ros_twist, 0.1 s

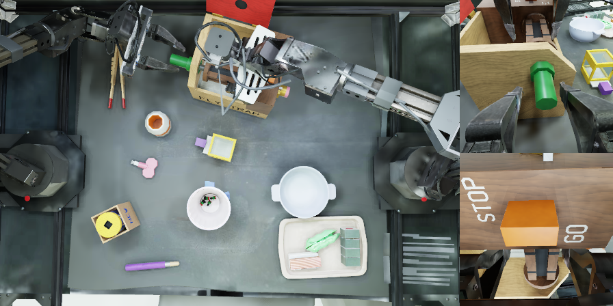R 220 -13 139, 13 40 -91, -95 30 0, 64. L 254 118 134, -27 -93 -26, -96 28 2, 40. Camera -8 -1 910, 6 0 -100, 1 -100 0

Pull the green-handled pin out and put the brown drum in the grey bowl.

right_twist: {linear: {x: 0.004, y: 0.013, z: -0.026}, angular: {x: 0.00, y: 0.00, z: 0.00}}
right_gripper: {position: 0.064}
left_twist: {linear: {x: -0.003, y: -0.001, z: 0.002}, angular: {x: 0.00, y: 0.00, z: 0.00}}
left_gripper: {position: 0.040}
